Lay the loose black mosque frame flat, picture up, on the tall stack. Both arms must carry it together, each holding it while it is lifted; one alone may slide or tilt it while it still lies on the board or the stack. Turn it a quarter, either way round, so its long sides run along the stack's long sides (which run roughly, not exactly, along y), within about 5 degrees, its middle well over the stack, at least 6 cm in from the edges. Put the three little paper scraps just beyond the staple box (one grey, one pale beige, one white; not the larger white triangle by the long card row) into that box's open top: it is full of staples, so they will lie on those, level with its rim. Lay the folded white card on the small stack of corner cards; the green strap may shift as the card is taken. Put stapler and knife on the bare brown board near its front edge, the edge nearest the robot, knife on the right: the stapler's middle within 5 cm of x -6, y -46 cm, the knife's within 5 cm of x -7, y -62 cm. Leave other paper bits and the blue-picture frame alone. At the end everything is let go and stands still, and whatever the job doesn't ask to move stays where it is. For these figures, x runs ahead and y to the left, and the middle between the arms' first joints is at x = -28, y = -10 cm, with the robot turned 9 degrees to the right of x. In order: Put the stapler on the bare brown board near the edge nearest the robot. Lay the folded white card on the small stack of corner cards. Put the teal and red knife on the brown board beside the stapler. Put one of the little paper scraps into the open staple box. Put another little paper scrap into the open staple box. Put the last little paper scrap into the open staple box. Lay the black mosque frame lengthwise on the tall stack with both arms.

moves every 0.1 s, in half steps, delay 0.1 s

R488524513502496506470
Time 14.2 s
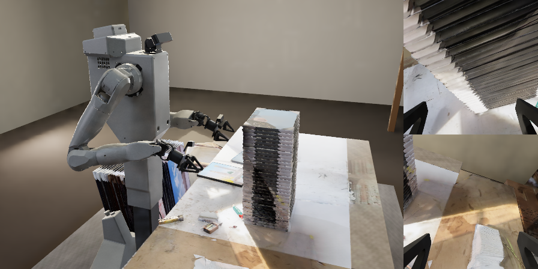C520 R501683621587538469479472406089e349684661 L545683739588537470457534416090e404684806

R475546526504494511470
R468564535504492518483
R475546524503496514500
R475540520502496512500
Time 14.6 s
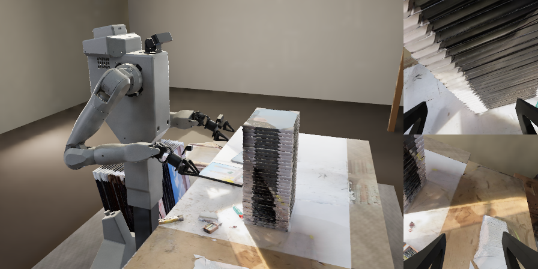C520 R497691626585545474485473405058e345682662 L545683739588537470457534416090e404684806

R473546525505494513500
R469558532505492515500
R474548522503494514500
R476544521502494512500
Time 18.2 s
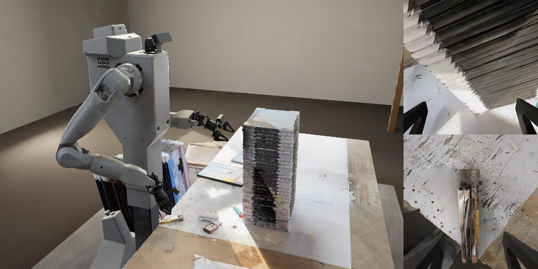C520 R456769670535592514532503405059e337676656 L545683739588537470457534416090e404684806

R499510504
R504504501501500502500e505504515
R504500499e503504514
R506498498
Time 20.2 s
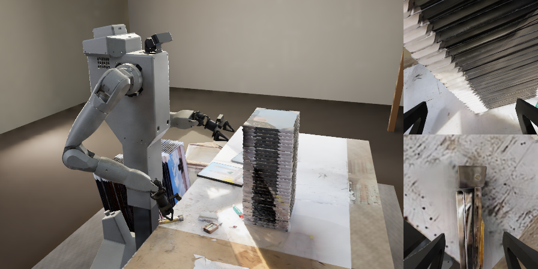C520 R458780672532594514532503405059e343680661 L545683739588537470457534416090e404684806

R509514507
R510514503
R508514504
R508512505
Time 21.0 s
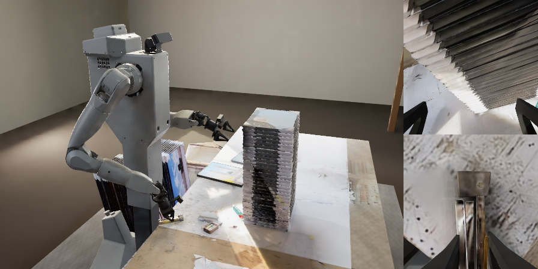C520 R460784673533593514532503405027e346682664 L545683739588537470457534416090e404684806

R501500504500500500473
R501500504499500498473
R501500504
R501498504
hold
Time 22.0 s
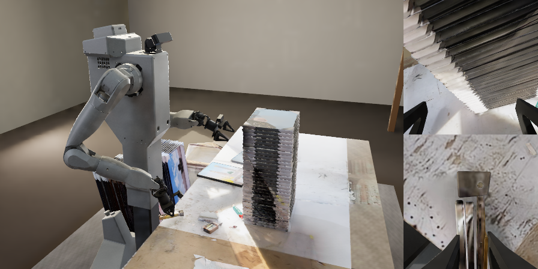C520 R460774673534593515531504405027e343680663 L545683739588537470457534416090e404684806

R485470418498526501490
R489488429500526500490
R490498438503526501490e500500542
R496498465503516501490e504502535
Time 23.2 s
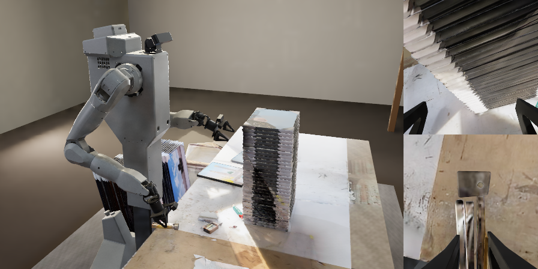C520 R456770635536593498485504401027e343680675 L545683739588537470457534416090e404684806

R502516435500530500490
R503516450500526500490
R505524473502514499490
R505530485
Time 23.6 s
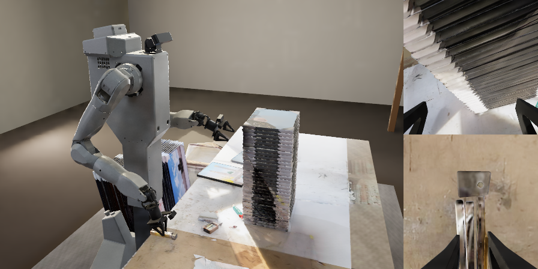C520 R455773623535593491468503405027e349683680 L545683739588537470457534416090e404684806

R502532489
R500526489
R504518488
R504514488
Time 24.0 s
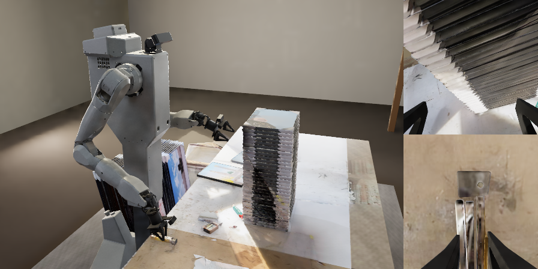C520 R455779622534594492466504406027e352684680 L545683739588537470457534416090e404684806

R504510488
R504510488
R502510489
R502510487
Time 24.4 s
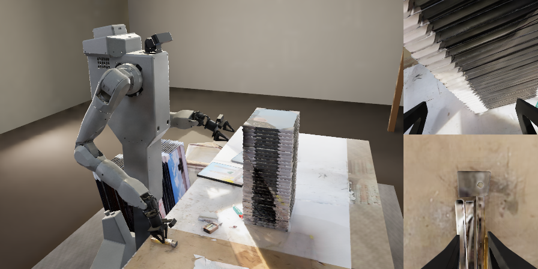C520 R455782622534594492466504406027e353685679 L545683739588537470457534416090e404684806

R502504489499500498529
R503498490499500498529
R503496490499500498526
R499498492500500500507
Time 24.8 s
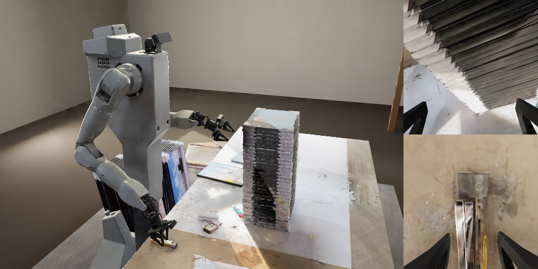C520 R455783621535593491467504406052e354685678 L545683739588537470457534416090e404684806

R499498492
R498500494
hold
hold
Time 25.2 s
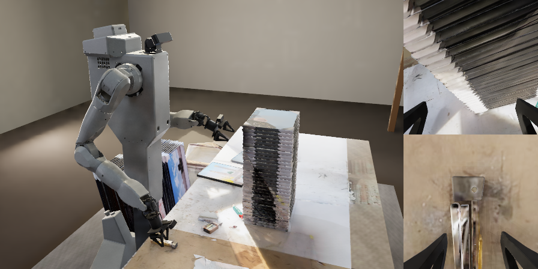C520 R455783620535593491467503406055e354685678 L545683739588537470457534416090e404684806

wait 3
R495456491500500500532
R487414481498500501532
R493424451495484504519
R496468436497470510500
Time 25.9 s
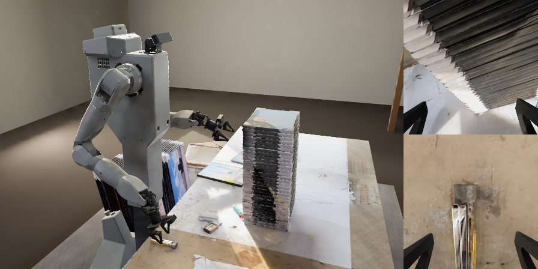C520 R456773617536593491467504406085e351684675 L545683739588537470457534416090e404684806

R497494444498474511500e487494392
R508494427493474509500e499494386
R515500422495472508500
R511506426495474510500
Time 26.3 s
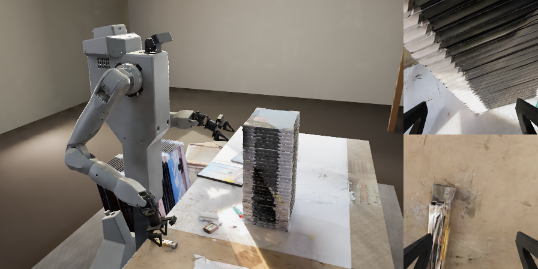C520 R455771607531595496483502401086e348682657 L545683739588537470457534416090e404684806

R513506417495474508500
R516504415495472508500
R512504421495474508500
R513502419494474506500
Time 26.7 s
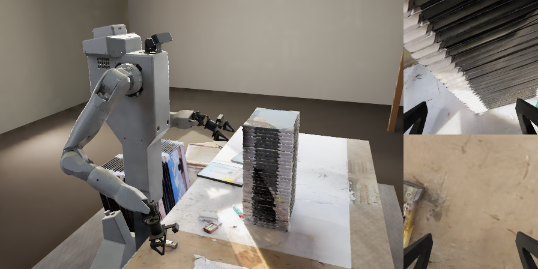C520 R457773593525597501502500400086e352679635 L545683739588537470457534416090e404684806

R515504418495472508500
R513506423495474508500
R516500415494476506500
R514502416495474508500
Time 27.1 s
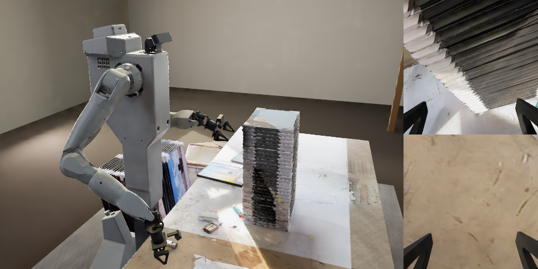C520 R459775580520598503520499402086e358675618 L545683739588537470457534416090e404684806

R512504421495474508500
R517500417494476506500
R517500417496474508500
R516502422496476508500
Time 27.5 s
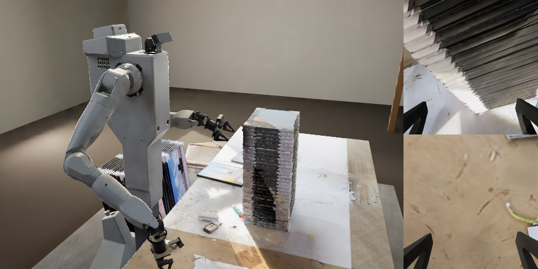C520 R461776566514599505538499407086e367671606 L545683739588537470457534416090e404684806

R520500419496476506500
R518500421496476506500
R517502428496478508500
R515498452497486503500
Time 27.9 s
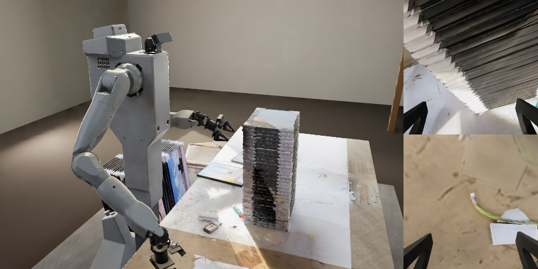C520 R462778552507600505554500416086e378668598 L545683739588537470457534416090e404684806

R516498462498490501500
R508502469499488503500
R501508468498488507500
R508502474499490503500
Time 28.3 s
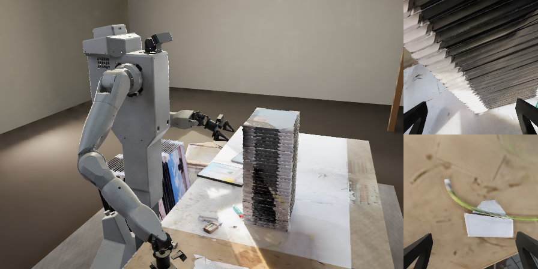C520 R464778544504600504561501420086e385667595 L545683739588537470457534416090e404684806

R513498478498492501500
R507502485499494503500
R502504487501494502500
R504504488500494500500
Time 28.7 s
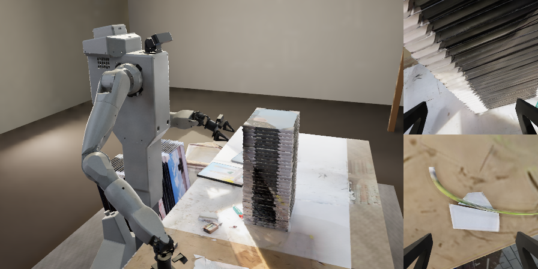C520 R465778539502600503565501424086e390666594 L545683739588537470457534416090e404684806

R505504490501494502500
R506504494501494502500
R506504500
R505504502
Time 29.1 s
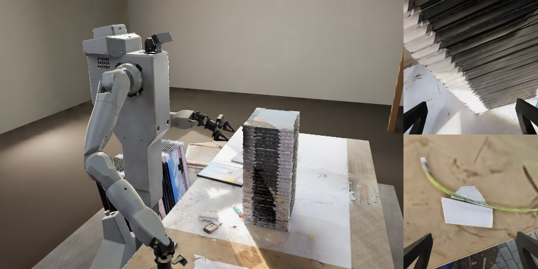C520 R465778536502600503567502426086e393666594 L545683739588537470457534416090e404684806

R500506506
R500506506
R500504506
R500504506
R499504504
hold
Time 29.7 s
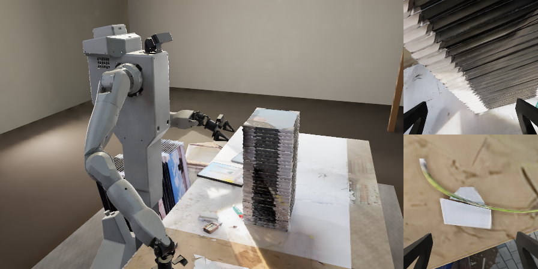C520 R465778536501600504567502426086e393666594 L545683739588537470457534416090e404684806

hold
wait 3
R500504500
R499510503
R498514507
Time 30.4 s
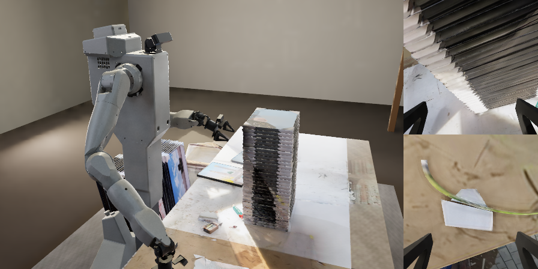C520 R465779537501600504568502426086e394667594 L545683739588537470457534416090e404684806

R501514508
R500514506
R501512504
R499514504
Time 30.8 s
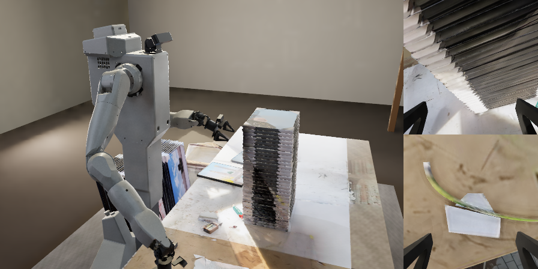C520 R464782538501600504568503426086e394668595 L545683739588537470457534416090e404684806

R502512506
R503512503
R502510499
R504510499
